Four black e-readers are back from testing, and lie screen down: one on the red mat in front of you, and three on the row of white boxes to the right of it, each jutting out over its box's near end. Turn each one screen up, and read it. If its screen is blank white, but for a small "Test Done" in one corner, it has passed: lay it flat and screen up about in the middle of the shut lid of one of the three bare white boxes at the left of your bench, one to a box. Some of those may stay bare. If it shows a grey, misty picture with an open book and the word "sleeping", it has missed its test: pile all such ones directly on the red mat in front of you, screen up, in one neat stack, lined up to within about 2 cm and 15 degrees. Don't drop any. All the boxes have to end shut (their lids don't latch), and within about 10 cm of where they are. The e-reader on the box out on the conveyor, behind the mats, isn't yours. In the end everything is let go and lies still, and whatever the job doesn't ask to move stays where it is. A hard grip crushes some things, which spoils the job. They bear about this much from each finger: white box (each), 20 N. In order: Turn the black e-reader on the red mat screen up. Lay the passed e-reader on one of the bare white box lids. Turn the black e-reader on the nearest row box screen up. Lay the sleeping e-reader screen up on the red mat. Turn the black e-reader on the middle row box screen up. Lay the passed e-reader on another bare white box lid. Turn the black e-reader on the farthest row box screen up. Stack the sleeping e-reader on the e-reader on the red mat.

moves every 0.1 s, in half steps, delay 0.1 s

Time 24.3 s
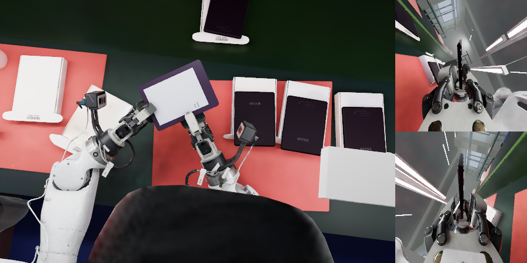C580 R498697302457468585505593537034e571700186 L478699307577474558497407463009e423693195

R523522456 L469512483
R522520474491502497500 L457518487491490506492
R526516486488506498500 L441524486483480509492
R523512490489506498500 L447518488487482508492
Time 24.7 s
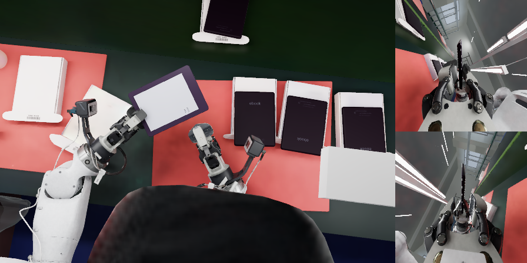C580 R503701295458471586506594534034e575697180 L471702304575478563501406467009e421691190

R534520484481508497500 L448516490487482508492
R551530477469514497500 L438522492481476509492
R560534470465516498500e516466437 L429526487477472510492
R560532470467514499500 L431524487479472508492
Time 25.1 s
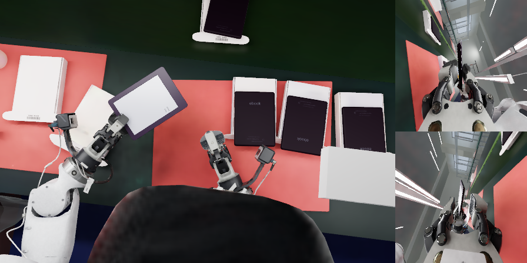C580 R509705293463485592510597520034e579694174 L460706302567489574509403477009e422687181

R562534471468514501500 L433522489479472506492
R562534471468514503500 L433522489479474506492
R539520479480508503500 L458510493488484504492
R539520479480506503500 L461512494488484502492
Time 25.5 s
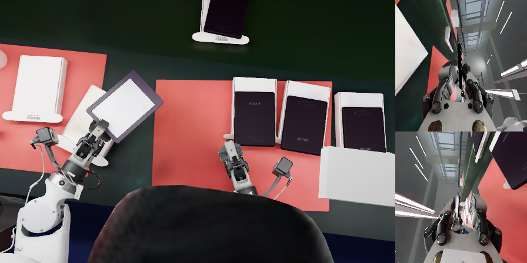C580 R522712287473508596509599495034e583687163 L446711300550505586517401497009e425681172

R553528477472510505500 L450516494484478503492
R543520481480508503500 L458512493486484502492
R543520481481508505500 L460510492488484502492
R549528480477508506500e506474473 L454514493486482502492
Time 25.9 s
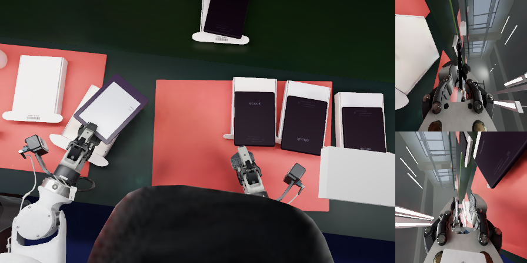C580 R531717284478522595505598479034e586682159 L438714298539515591517402509009e428679168

R545524480480506503500e502476475 L456514493486482502492
R532528487486506502500 L467508495490486502492e519494493
R519530491492504501500 L475506496492490501492
R513530494494502501500 L477504498494492501492
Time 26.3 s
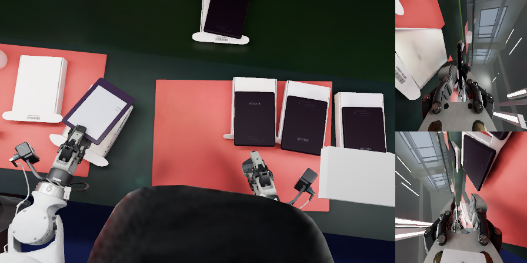C580 R538722281481532593501595467034e586678155 L431717297529523593516403519009e431677166

R511524494494502503500 L481502497496494503492
R510520496 L484502499496494503492
R508516497496502501500 L488502498496494501492
R506514497 L489500498
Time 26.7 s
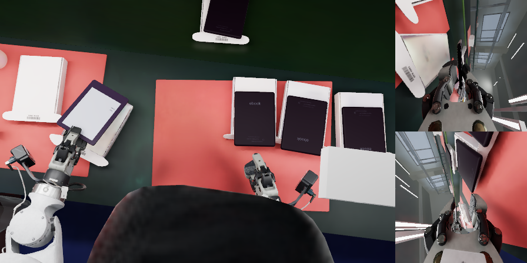C580 R540726280481535592500593464034e586678155 L427719297524527593516404523009e432677166

R506512499 L489500498498496502492
R508514499498502500500 L488502500496496503492
R508514499 L490502500
R504508499 L492498499
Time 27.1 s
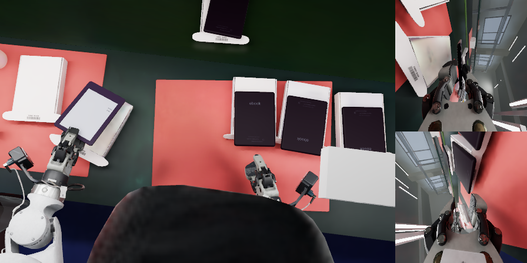C580 R541729280482536591499593463034e586678155 L426719296522529593516405526009e433676165

R502504500 L496498501
hold
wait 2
R502506502 L500512500
R503510506502500500500 L500526500
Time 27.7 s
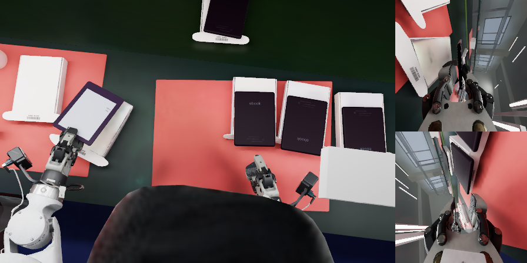C580 R541730280482536591499593463034e586679155 L425719296521529593516405526009e432677166

R501514508506500499500 L502546502
R499516508506500499500 L502558502498502500492
R499522506506500501500 L502544502
R500524510508500501500 L502524502
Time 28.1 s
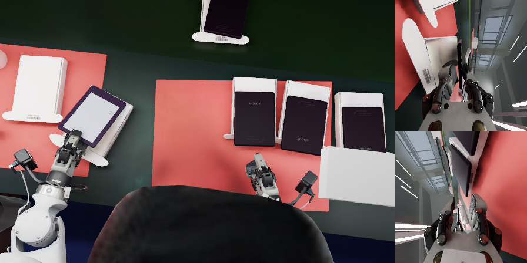C580 R542732281482533593499594467034e585681157 L425728296522530593516405527009e432678168

R500526512506500499500 L502508502500500500514
R500522514506500499500 L502502502498500502507
R499516518506498499500 L500510498491500506510
R499516518506498499500 L497516494485500509500
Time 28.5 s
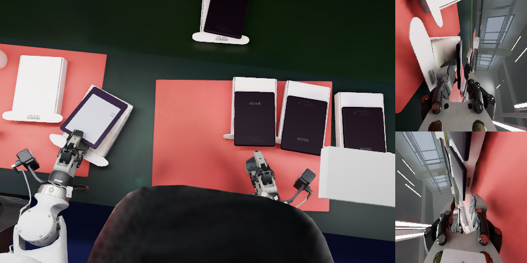C580 R542736284482528594499596471034e583684159 L425731296522532592517406528017e432679168

R500510522 L497522492481500509507
R498510523 L497524492481500509505
R498506527 L497522494483502509505
R498504527 L497520494485502509500
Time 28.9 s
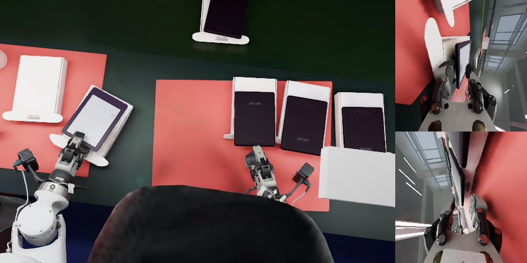C580 R542738288482526595500596474034e582687163 L424735295519545587523411540025e431679168

R498502527 L496510488493500505500
R498502525 L493500485
R498502514500500500466 L488500476
R499502504500500500466 L483498472
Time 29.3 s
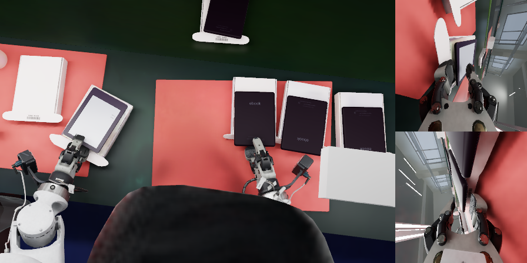C580 R543739293482526595500597474028e581689166 L423737292518549585526414544027e430677167

R498502498500500500479 L485490470
R498502498500500500488 L485480472
R498504498498500500488 L491486483
R498504498498500500488 L495484493
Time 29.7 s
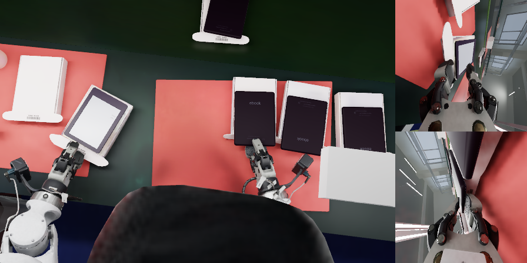C580 R543739294482525595500597474013e581690167 L420734287518549585526414544027e430674163

L499480496
L497478496
L497482496
L497486496
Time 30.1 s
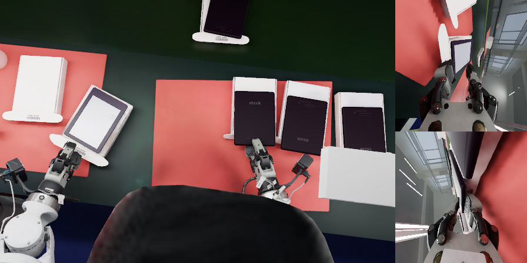C580 R542739294482525595500597474013e581690167 L420731287518549585526414544027e430672162

L499488496
L499490496
L500490498
L498490498
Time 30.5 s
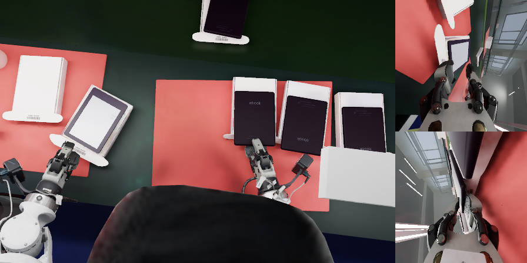C580 R542739294482525595499597474013e581690167 L420728287518549585526414544027e430671161

L498494498
hold
hold
hold
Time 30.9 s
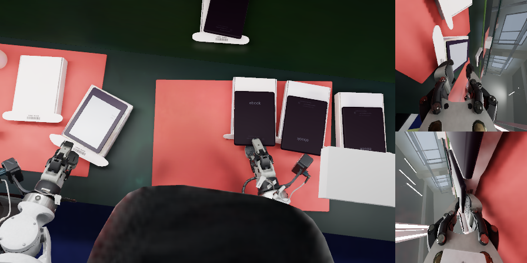C580 R542739294482525595499597474013e581689166 L420727287518549585526414544027e429671161

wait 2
R500478498 L501478504
R500452498 L501454508
R493428497508488499490 L516438512506512501500
R489416496513476496489 L533438513510522500500
R485432492515468495492 L538456510512528500500
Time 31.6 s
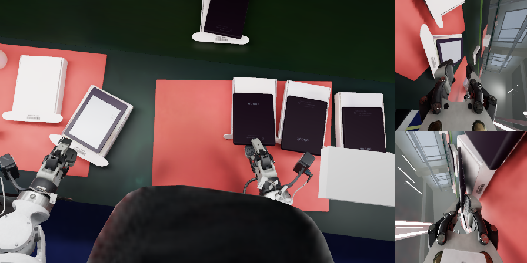C580 R540730292477525594501597474009e585687165 L422718288523548585527413541027e428670160

R483442495519466495492 L542472507514530500500
R483454495519466495492 L541488503512530500500
R483456497522464496492 L541492503512530498500
R485458494522464498492e530492521 L541494503512530496500
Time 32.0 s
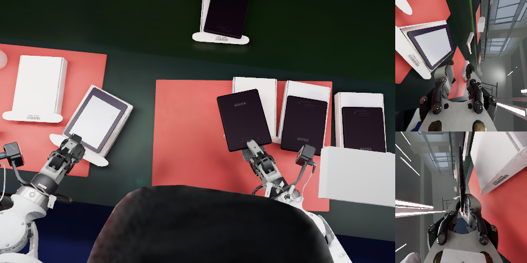C580 R535722289454517587508599486009e595682167 L431712289541539582534410526027e421670162

R487460496520466499492e524494524 L539496504512530496500
R485460496520468499492 L539496504512528496505
R483460497520466501492 L539496504512528496505
R490472500545478466492 L539494504510528496500
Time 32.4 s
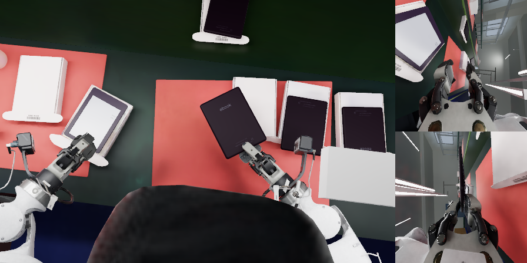C580 R531716287433507574510599500009e600681172 L439711289559531575535407511030e414673167

R501484506574490433492 L537494504509526494500
R501486504583494423492 L537494502509526494500
R503484504577496428492 L535498502509526494500
R500484502550498457492e475512484 L521498503506514497500
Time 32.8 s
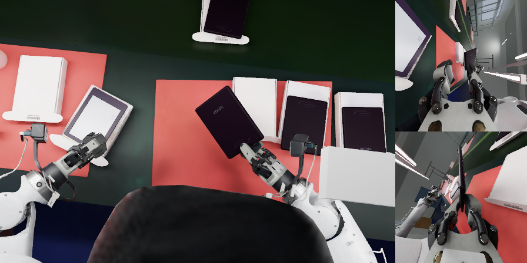C580 R530715286429506571551574545009e600682174 L447709290573524564532405498031e409676173

R498484502552496457492e473514484 L521498503506514497500
R500488502565496441492 L529496501507520495500
R500488500548496458492 L519498505505514495500
R500486500551496453492 L519498503503514495500
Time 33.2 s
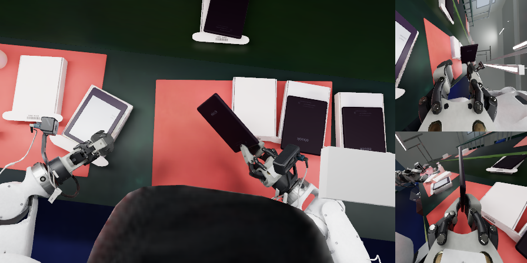C580 R530716286430504571569529566009e596684171 L451709290581519556529405491031e406678178

R500488502572496433492 L527498502505520495500
R498486500581494424492 L531496503507522495500
R495492497579492424492 L531496503507520493500
R493490497579492424492 L531496503507520493500
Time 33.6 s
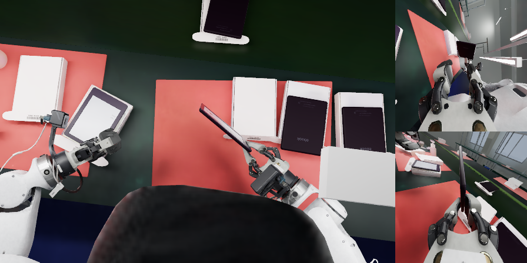C580 R530716287430503572565460565009e597683171 L457708290588513546523404484031e403681185

R493494497576492422492 L529496503507520493500
R495494497576492422492 L527496504505520495500
R498494498576494422492e509496505 L527498502505520495500
R490490500549490453492e503502508 L525496502505518493500
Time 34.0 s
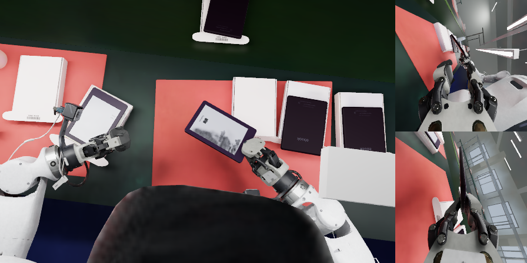C580 R530716287429503570521406526009e600682173 L462707290594507533515404477031e402684193

R484484501522488484492 L525496504503518493500
R478476502521484490492 L525496504503518493500
R472474501524480488492 L523496504505516495500e477498544
R470472501526478488492 L521498503503514495500e471492543
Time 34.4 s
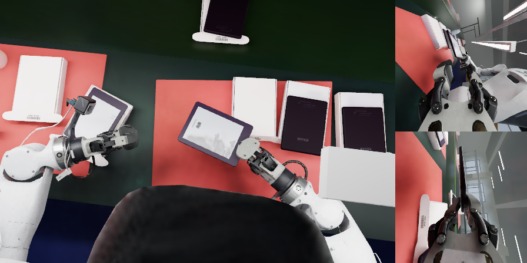C580 R527713286423500564505400506009e600683176 L468705290598501521507404473031e401686201

R470470501528478487492 L520500501503516495500
R472472501527480489492 L520500501503514495500
R476476502523482492492 L515500504501510496500
R480480503517486495492 L512500502501508496500e477488532
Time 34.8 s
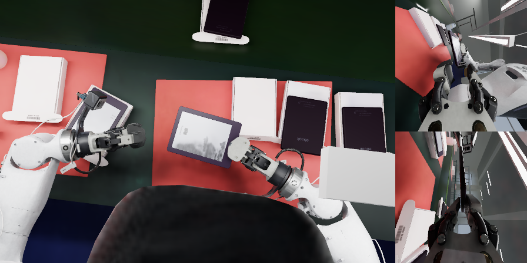C580 R521709285414495551498401487009e601685181 L471705290599497511501404471031e398686208

R490486504510494496492 L506500501e470482525
R492488503510494496492 L504504499500506502500
R490488502510494496492 L506502501
R490488504510494496492 L506500501500504500500
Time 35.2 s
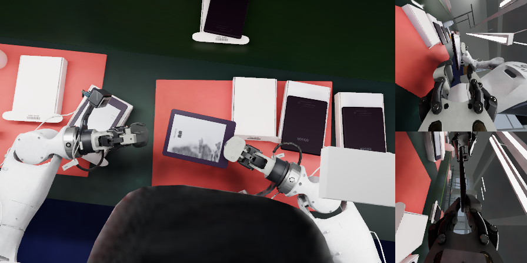C580 R518706285411494545497402480009e601686185 L473705290600495508498405470031e394684212

R490488502510494498492e509498519 L504502499500504498500e483488519
R490488502510494498492e510498521 L504502501e479486522
R490490502510494496492 L504504499500504502500
R494492501508494497492
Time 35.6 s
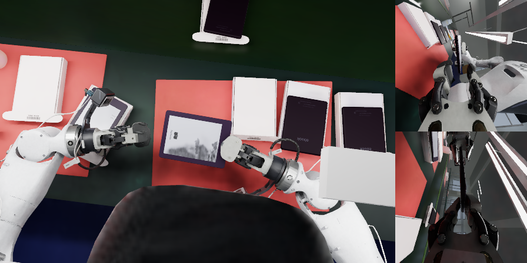C580 R516705285409492541497404473009e601686188 L474704290600494505496405470031e393683215

R498494502
R501496504
R501496504
R501496504
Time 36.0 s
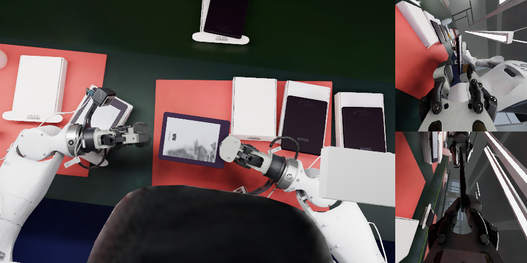C580 R515704285408492539497404471009e601686189 L474704290600495505496405470031e392683215

R500496502
R500496502
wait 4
L516500499500498498500
L532500497502496498500
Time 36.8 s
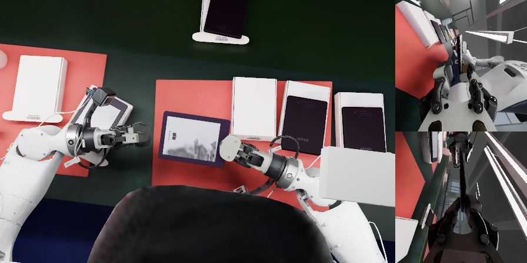C580 R515704286408492539496404471009e601686189 L475705290600495505497405470031e392683215

L528498495
L522496496
L522496500
L526496500
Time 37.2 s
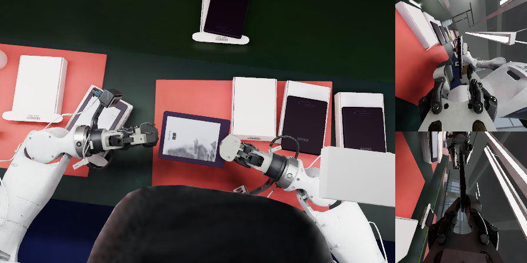C580 R515704286408492539496404471009e601686189 L479705290600494506497405469031e394684215

L522496500
L518496501
L514494502
L514494502
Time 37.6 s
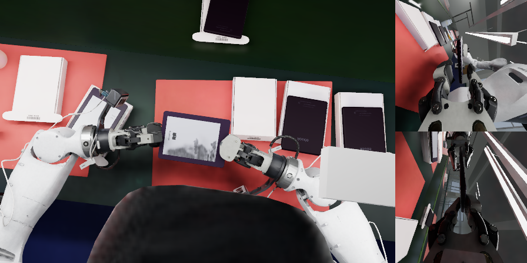C580 R515704286408492539496404471009e601686189 L483705290600494506496405469031e396685215

L514496502
L514496502
L510496500500498498469
L506496499500498498469
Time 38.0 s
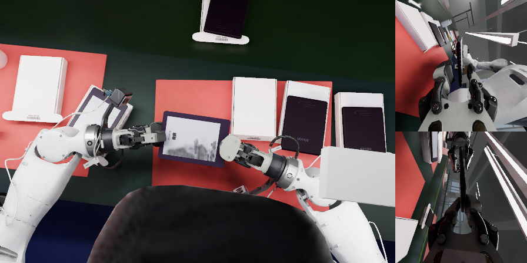C580 R515704286408492539496404471009e601686189 L485704291600494506496405469025e397686215

L504500497500500500481
L502498500500500500492
L502498500500500500492
L502498500500500500492
hold
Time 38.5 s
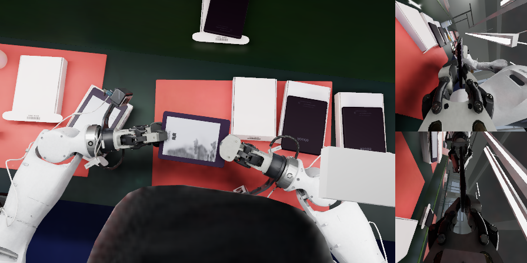C580 R515704286408491539497404471009e601686189 L486704291600494507496405469009e397686215

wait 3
R500502500500500500526
R502502498500500500526
R507502495500500500521
R513504494498500500505
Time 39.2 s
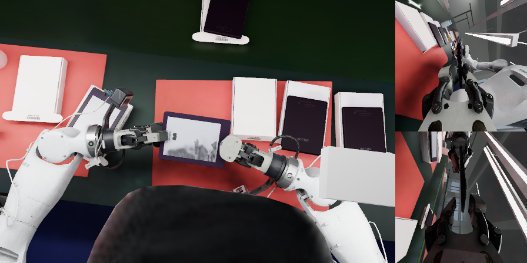C580 R516704286408491539497405470031e602686189 L486704290600494507496405469009e397686215

R538506484 L492502499
R560508472 L485502496
R551512477 L484504499
R529514489496508499500 L482506501
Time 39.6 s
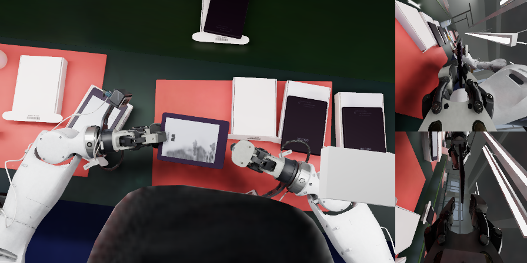C580 R523704282408491539497404470034e605682186 L485704290600493507496405469009e397686214

R515510495492516501500 L480506499498500502492
R517514491488526504500e506480461 L483510493497498505492
R523518490487532506500 L488512488495498507492
R522522488485532509500 L497516482493498509492
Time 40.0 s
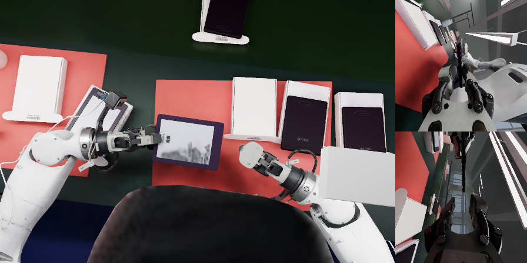C580 R528706282416491553495403476034e606679180 L482705289600495507498404471009e395685213

R523520490486534511500 L503518481494498511492
R523520490488534512500 L504518477492498512492
R523520490488534512500 L504516477492498512492
R525518492488534512500 L507516479494498511492
